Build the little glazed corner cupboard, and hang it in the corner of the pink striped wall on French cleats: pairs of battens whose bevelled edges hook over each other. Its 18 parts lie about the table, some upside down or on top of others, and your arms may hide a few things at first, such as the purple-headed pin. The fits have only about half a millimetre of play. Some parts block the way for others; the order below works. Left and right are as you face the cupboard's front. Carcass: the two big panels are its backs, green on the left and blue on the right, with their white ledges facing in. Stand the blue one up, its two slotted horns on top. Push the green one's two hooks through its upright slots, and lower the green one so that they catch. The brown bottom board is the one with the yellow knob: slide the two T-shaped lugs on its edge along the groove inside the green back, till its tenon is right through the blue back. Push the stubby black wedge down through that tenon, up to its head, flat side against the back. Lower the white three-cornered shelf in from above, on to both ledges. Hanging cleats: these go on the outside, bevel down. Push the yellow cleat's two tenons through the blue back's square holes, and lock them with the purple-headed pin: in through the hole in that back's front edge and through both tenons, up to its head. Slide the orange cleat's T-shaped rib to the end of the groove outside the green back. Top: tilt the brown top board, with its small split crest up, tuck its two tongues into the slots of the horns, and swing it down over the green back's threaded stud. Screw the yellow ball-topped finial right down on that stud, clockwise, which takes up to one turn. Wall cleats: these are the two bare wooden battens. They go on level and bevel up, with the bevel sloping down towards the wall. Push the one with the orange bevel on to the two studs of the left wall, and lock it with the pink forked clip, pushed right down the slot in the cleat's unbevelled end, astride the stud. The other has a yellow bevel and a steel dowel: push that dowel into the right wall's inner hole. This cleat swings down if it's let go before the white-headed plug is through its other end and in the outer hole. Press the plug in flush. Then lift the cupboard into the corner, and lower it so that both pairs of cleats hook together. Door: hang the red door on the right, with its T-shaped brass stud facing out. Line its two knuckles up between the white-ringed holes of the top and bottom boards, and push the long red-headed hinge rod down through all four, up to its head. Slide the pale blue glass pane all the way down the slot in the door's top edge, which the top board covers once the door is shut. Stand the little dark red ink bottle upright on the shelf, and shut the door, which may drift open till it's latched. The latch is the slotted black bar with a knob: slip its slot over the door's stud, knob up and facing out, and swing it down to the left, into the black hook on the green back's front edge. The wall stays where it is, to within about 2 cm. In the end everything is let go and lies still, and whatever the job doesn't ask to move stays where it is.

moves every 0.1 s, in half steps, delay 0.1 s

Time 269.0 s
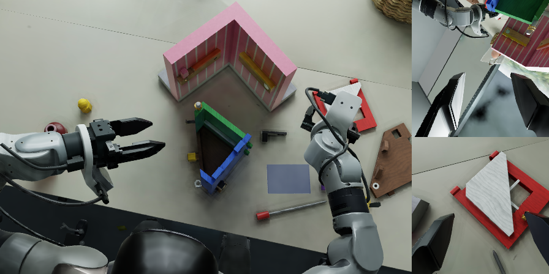C575 R569725322532571563589500454079e559680249 L481665294589538527456550574049e411664259

R509488514
R504490511
R500488511
R500486511
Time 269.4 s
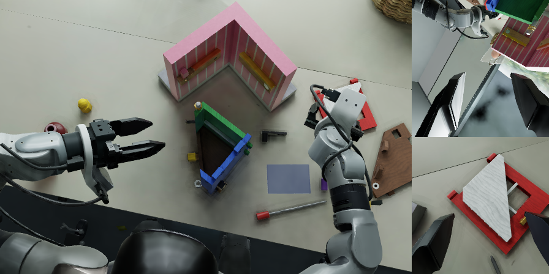C575 R570725323531572562589501454079e559680250 L481665294589538527456550574049e411664259

R500484511
R500484511
R501488508
R501494504
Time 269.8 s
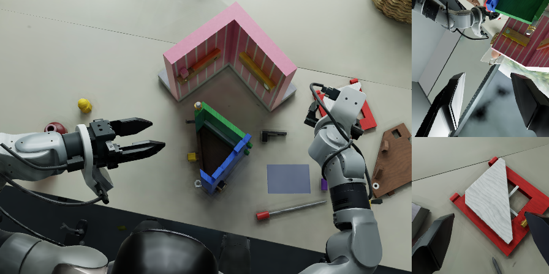C575 R570724324531571563589502454079e559679251 L481665294589538527456550574049e411664259

R501496502
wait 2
R504510511
R509520518
R512524517
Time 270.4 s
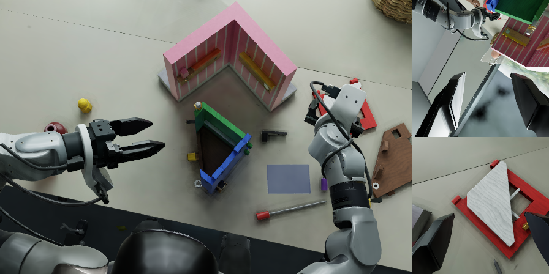C575 R570725326530570564589503455079e558679252 L481665294589538527456550574049e411664259

R517524511
R513520512
R510516511
R512516509
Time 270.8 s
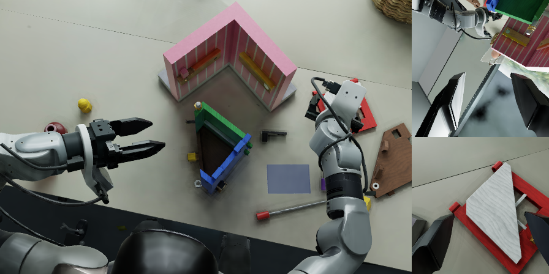C575 R571728329531570564589503454079e555680256 L481665294589538527456550574049e411664259

R511514507
R508512504
R508510504
R506512506
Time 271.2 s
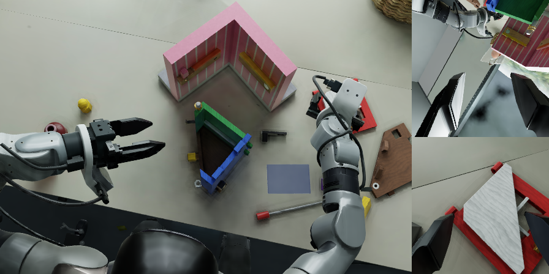C575 R572729330531570564589503454079e553680258 L481665294589538527456550574049e411664259

R506510504
R506506500
R506502498
hold
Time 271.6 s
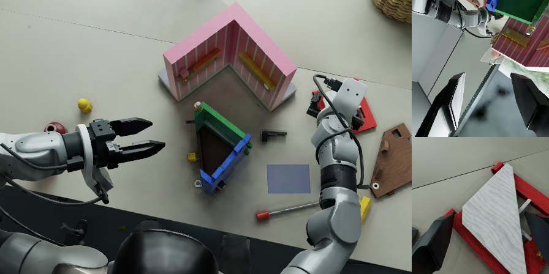C575 R573730331531570564588503454079e552680259 L481665294589538527456550574049e411664259

hold
hold
R500502500497500497460
R500500500499500498460
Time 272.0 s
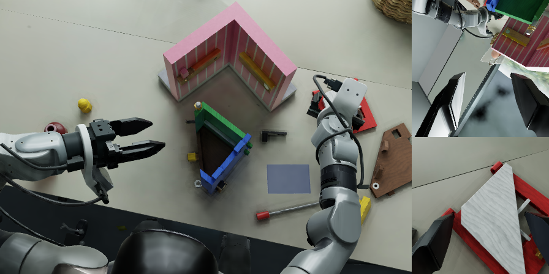C575 R573730331532570564589502454066e552680259 L481665294589538527456550574049e411664259

R500502500499500498460
R500502500500498500460
R501502497498500501460
R499502498498500501460
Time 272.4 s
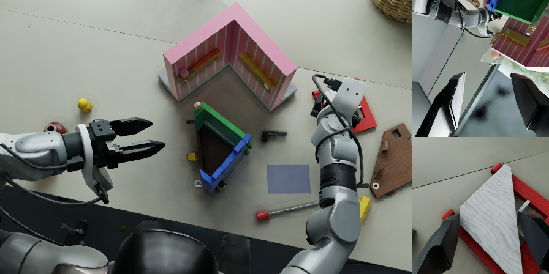C575 R573730331532570564589502454063e551680260 L481665294589538527456550574049e411664259

hold
hold
hold
hold
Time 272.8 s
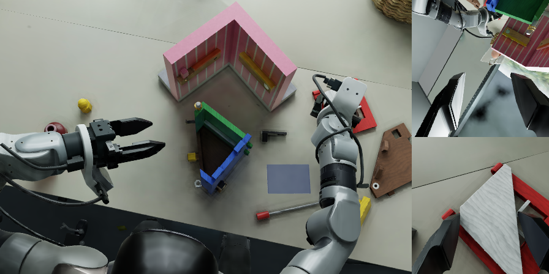C575 R573730331532570564589501454063e552679260 L481665294589538527456550574049e411664259

R499490498 L506504498505506509494
R499476498 L512508498509514518494
R494456496506498498490 L515516499509518526495
R490442495512496498490 L511528500506518528500
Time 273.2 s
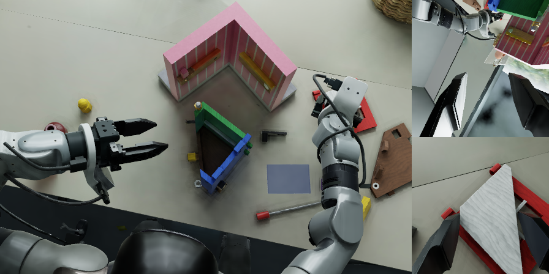C575 R574728330533571563589499455063e554679257 L484663293588542523459541581044e413661262

R476444487523488494490 L511536500502518529500
R462454482533480491490 L511536500502518529500
R455454480540476488490 L503530503499510522500
R451444488544474487490 L496524506496502512500
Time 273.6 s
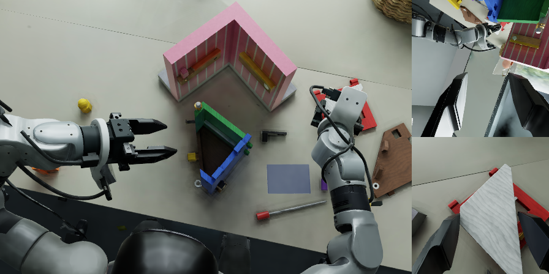C575 R570723325530563571592500461063e560680249 L486666292584552515464533587044e416657267

R456440490543474485490 L493514505498498505500
R459442487543472483490 L499506503
R463444485541472483490 L499504503
R463446485540472482490
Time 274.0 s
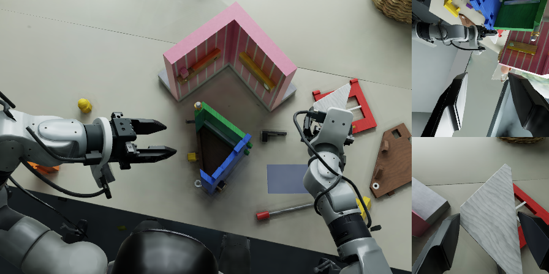C575 R564717321523545587597498476063e563682238 L486668293582555514463533587044e417658268

R461448486538472482490
R462450484538470480490 Le497492492
R464452483536470481490 Le497490492
R464454483535468479490
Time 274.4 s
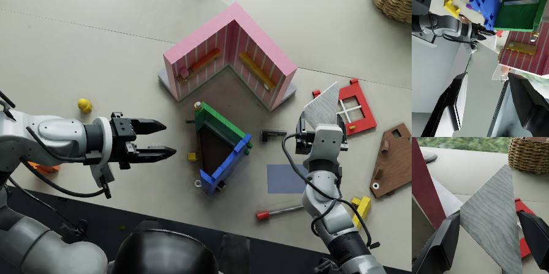C575 R557711318509523597599490493063e565682231 L485668293582555515462532587044e417657268

R462454484533468480490
R464456481532470478490
R465460480530470477490
R465462480527470475490
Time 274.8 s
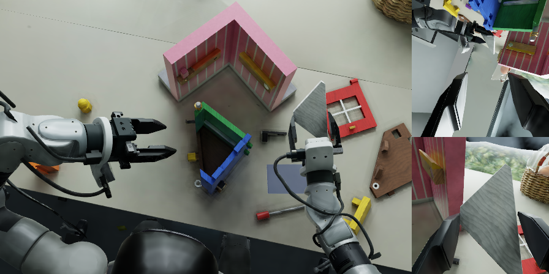C575 R551705316494507600598480508063e565682228 L486668293582555515463533587044e416657268

R468464482527470475490
R468466482526470476490
R468468482526468476490
R468468482523468475490
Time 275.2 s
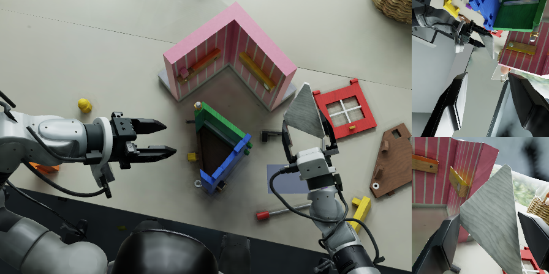C575 R544699313473493596590463523063e565682228 L486668293582555515463533587044e416656267

R469466483525470474490
R467464484525470474490
R469464483522470473490
R469466483522470473490
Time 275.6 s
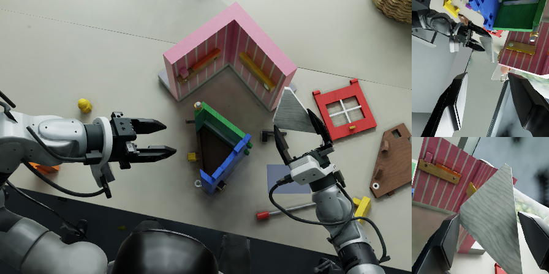C575 R537694311453488587577445533063e565682229 L486668293582555515463533587044e416656267

R471468485522472471490
R472468487522472471490
R471470485519472470490 Le497492492
R474470486519474470490 Le497492492
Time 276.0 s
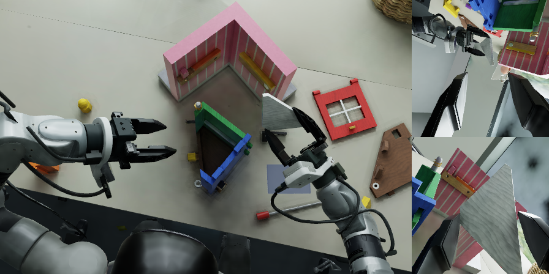C575 R531689309436488576559429538063e565681232 L486668293582555515463533587044e416656267

R474472486519474470490
R474472486517474471490
R474474488517474469490
R474474488516476467490
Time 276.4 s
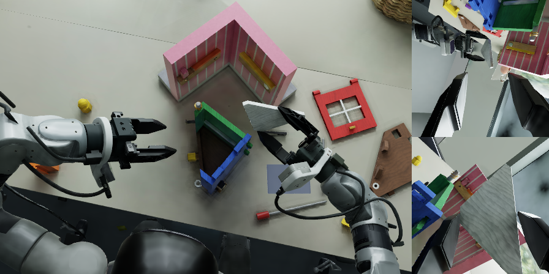C575 R526685307424493564540417539063e565678236 L486668293582555515463532587044e416655267

R474476488516476467490
R474476486516476467490
R474476486516476467490
R474480488516478467490
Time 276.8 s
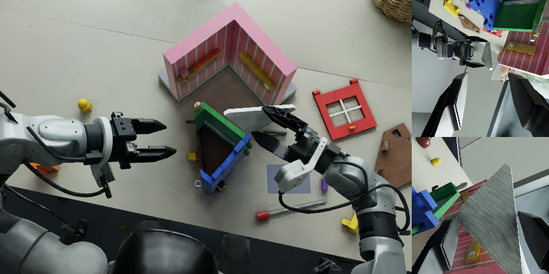C575 R520681305414507550513407534063e566674240 L486668293582555515463533587044e416655267

R474482488513480466490
R474482488513480466490
R474482488513480466490
R475482490513482466490
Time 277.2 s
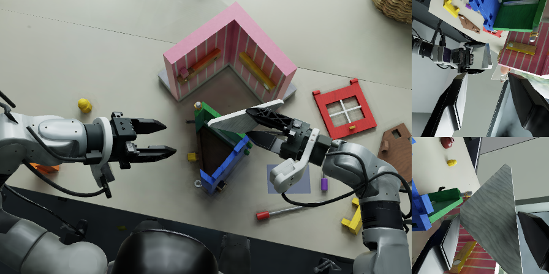C575 R516678304411520541490404527063e565670243 L486668293582555515463533587044e416655266

R473482488513482466490
R473482490513482464490
R476484492513484464490
R476486492513484464490
